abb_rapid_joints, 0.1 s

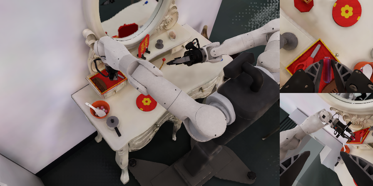R joints -13 -21 -17 -121 121 -7 30, 358 6 410, 32 94 9, 59 -12 -80, 74. L joints -15 -76 66 -36 -54 -38 -70, 564 231 267, -7 -8 -99, -75 66 0, 18. Camera -124 614 1357, 41 -33 -85, -63 -77 0
T_ROB_R: MoveAbsJ [-13.2,-21.0,-17.4,-120.9,120.7,-6.5,30.1], vmax, fine, tool0;
T_ROB_R: g_MoveTo 74.4;
T_ROB_L: MoveAbsJ [-14.7,-76.5,66.2,-36.5,-53.5,-38.3,-69.6], vmax, fine, tool0;
T_ROB_L: g_MoveTo 18.0;

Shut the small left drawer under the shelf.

T_ROB_R: g_MoveTo 74.8;
T_ROB_L: MoveAbsJ [-14.1,-76.5,66.4,-36.2,-53.2,-38.4,-69.1], vmax, fine, tool0;
T_ROB_L: g_MoveTo 0.0;
